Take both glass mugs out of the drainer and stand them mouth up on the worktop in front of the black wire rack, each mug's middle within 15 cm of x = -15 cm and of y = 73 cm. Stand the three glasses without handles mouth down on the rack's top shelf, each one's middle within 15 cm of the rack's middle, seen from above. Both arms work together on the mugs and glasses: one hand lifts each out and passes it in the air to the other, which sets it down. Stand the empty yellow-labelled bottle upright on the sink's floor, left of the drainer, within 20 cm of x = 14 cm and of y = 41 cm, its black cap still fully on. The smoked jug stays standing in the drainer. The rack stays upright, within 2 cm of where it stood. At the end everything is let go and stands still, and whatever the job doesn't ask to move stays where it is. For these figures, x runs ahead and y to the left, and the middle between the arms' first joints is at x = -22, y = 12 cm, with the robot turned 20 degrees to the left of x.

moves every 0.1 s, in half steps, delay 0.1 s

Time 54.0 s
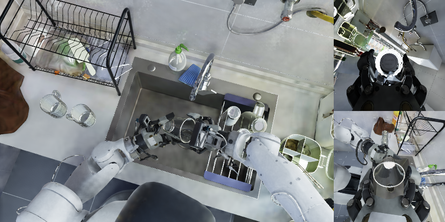C574 R514719298413535534532486594087e594655212 L517726304589491544464425556069e403748221

R499502498500500500514
L503500497
L503500497
hold
hold
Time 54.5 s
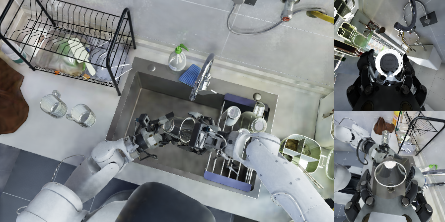C574 R514720298413536534531486594102e594655210 L516726304589491545464425556069e403748221

R520486491
R539470484
R559452480
R565444475
R544462486
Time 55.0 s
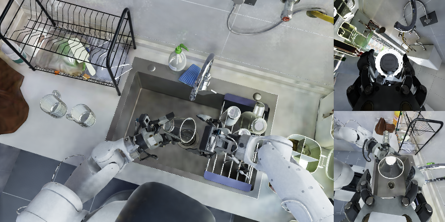C574 R523713293413536533531487594102e597654205 L517726304589491545464425556069e403748221

R516484498
hold
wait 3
L501496502505500502490e498500505
L504490505517506504490e492502527
L509482507534512509490e485500556
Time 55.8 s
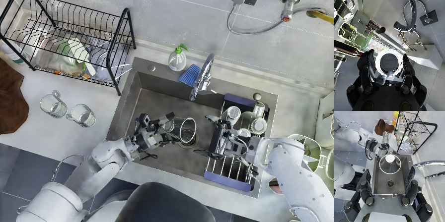C574 R526711293413535535532486594102e598653201 L517725304590489542466422553069e402748226

L510476518550516516490e477498585
L510470524563520521490e472488609
L504470535577524528490e469476628
L493472546585526536490e468458637
L477472568589522543490e467436638
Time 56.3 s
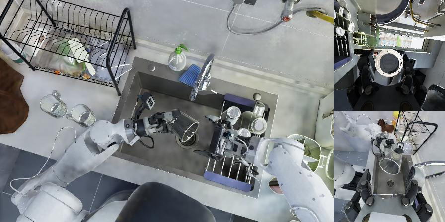C574 R526711293413535534532486594102e598653201 L519719308598493516492400503069e395742250

L455468590593518550490e465414634
L431458616591512557490e464394621
L404440638587502563490e465380602
L374416650582492566490e463372576
L350390650574484562490e463370550
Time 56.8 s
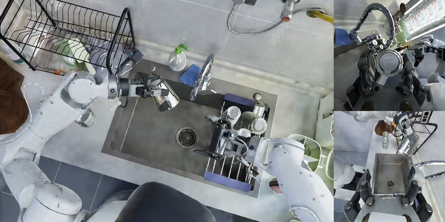C574 R526711293413535534532486594102e598653201 L500711335592537515537435433069e386718276

L332370638563474558490e463376526
L322358614554468551490e466388506
L327356583544466542490e468404492
L346370556533468532490e474424485
L381398532525474522490e480446483
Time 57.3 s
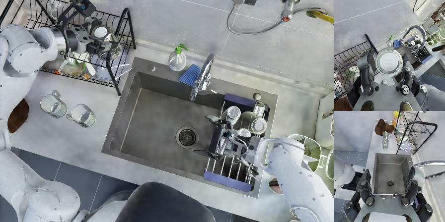C574 R526711293413535534532486594102e598653201 L458681361561558555571491430069e379694280

L426436516515484511490e488468488
L472470505506494504490e495488493
L493492503
hold
L496496502
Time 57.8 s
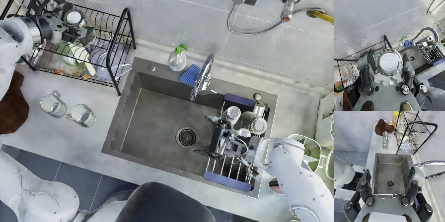C574 R526711293413535534532486594102e598653201 L449673363554557562576499435069e377688279

L498496501
hold
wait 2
L498514516e500508500
L496556554501498497490e506526504
L495618591e509548507
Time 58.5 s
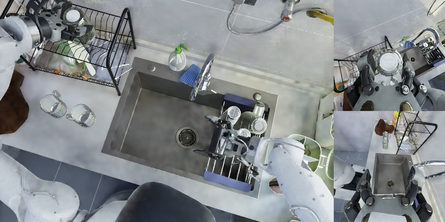C574 R526711293413535534532486594102e598653201 L448676368554555564576500436069e377691278

L488676600e512566504
L479704585e510572494
L475694554494500500490e505564487
L480636524494500500490e501542487
L491562504e501518493
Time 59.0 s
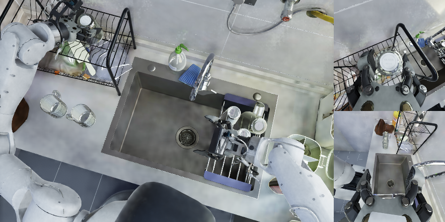C574 R526711293413535534532486594102e598653201 L444717386554557563577499436069e379703278

L498512501
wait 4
L502502499
L502506499
L502508499
L500508500
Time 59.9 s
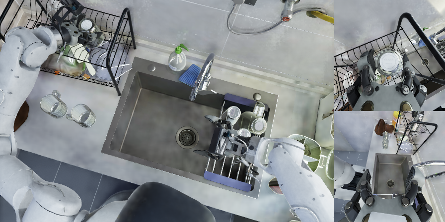C574 R526711293413535534532486594102e598653201 L443719386554556563577499436069e379705277

L499508498
L499510498
L502510499
L502508499
L502512499
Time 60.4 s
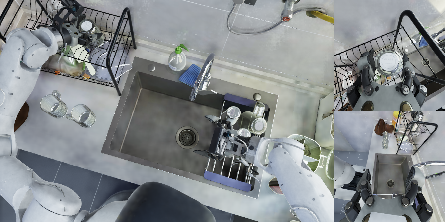C574 R526711293413535534532486594102e598653201 L443720386554556563577499436069e379705277

L501514497
L501516497
L500500500500500500490
hold
hold
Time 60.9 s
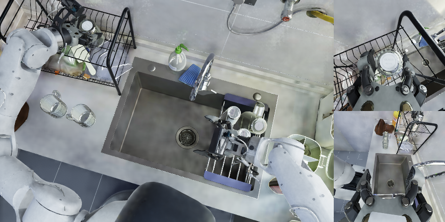C574 R526711293413535534532486594102e598653201 L443720386554555563576499436069e379705277

hold
L500502500500500500520
L500502500500500500520
L500502500500500500518
hold
hold
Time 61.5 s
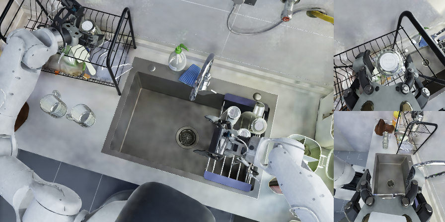C574 R526711293413535534532486594102e598653201 L444720387554555563576499436088e379705277

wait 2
L496480495
L492458490
L491426473
L490410456
L496412434
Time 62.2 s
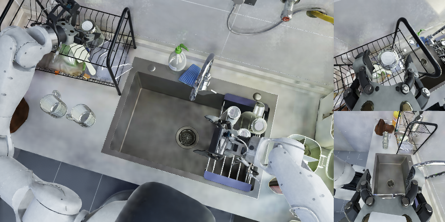C574 R526711293413535534532486594102e598653201 L442711383554556563577499436088e378703276

L502424421
L506434417
L505434420
L504460453
L503484486e492494492
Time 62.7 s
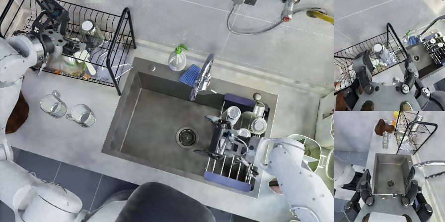C574 R526711293413535534532486594102e598653201 L442692364554555564576500436088e376706272

Le493490494
hold
hold
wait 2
R505504507499502498500e500502504
R515518526500506494500e499506513
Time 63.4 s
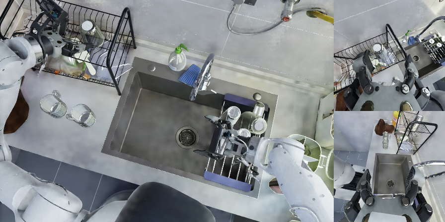C574 R526711293413536535532486594102e598653202 L442693364554555563576499436088e375706271

R529538555497514488500e496514528
R544556579495522483500e495522541
R557572593493528479500e492528549
R569584603490532476500e489536557
R576596605485536476500e486544564
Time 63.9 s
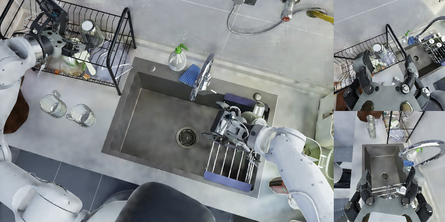C574 R540726313430552549548484586102e596659210 L442693364554555563576499436088e375706271

R582602602481538475500e482552566
R581610590477540477500e480560565
R577612576476542480500e476564562
R571616555472542484500e473566559
R562614535469540487500e470568554
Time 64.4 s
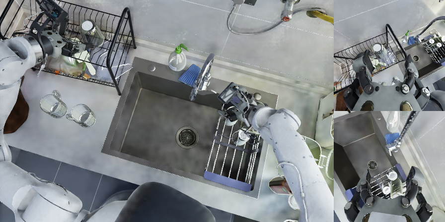C574 R562754333463574556574488566102e591672225 L442693364554555563576499436088e375706271

R549608519468536490500e470568547
R536600502469534493500e471564538
R523586493472530496500e472558531
R514572486476524499500e475548523
R504552488481518501500e479536517
